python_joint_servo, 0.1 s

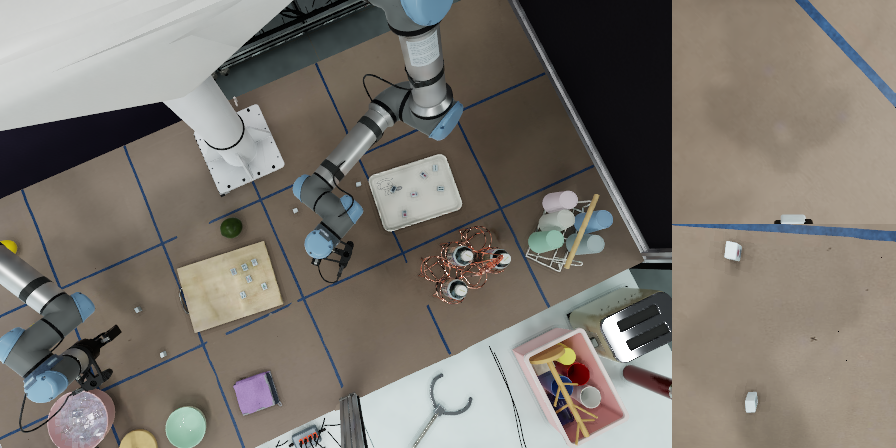R joints 68 -90 105 -102 135 15, 425 -621 146, -26 -2 -97, 7 -100 0, 88. L joints -35 -129 -91 -90 -114 249, 463 132 79, 0 0 -100, 71 -70 0, 16. Camera 521 155 1396, -8 4 -100, 42 91 0
right.servo_j([1.180, -1.568, 1.830, -1.789, 2.351, 0.257])
right.gripper.move(0.088)
left.servo_j([-0.606, -2.248, -1.594, -1.574, -1.990, 4.352])
left.gripper.move(0.016)

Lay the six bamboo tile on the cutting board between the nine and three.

left.servo_j([-0.534, -2.498, -1.383, -1.556, -1.940, 4.599])
left.gripper.move(0.000)
